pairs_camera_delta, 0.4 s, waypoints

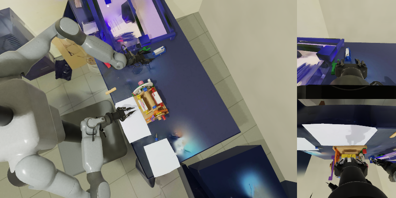R -93 68 1270, 77 -25 58, -45 -86 22, 19. L 22 -313 1419, 74 -29 61, 50 84 -21, 58. Camera 1344, 0 -25 -97

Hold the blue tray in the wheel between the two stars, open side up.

R: grip=-1 | L: position x=+1 y=-10 z=+13 rotation rx=+0.3 ry=+0.4 rz=-0.1 grip=-1
